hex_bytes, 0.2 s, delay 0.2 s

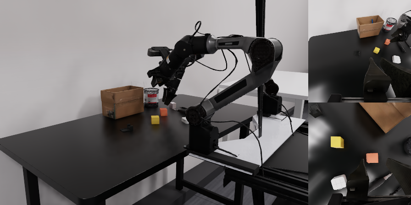R 60 319 1344, -37 93 -4, -12 0 99, 61. L 12 175 1046, -42 66 62, 83 0 56, 24. Camera 392, 0 24 97, 100 -1 0

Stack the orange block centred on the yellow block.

7F88007FF80080080061D800800800800800800C16
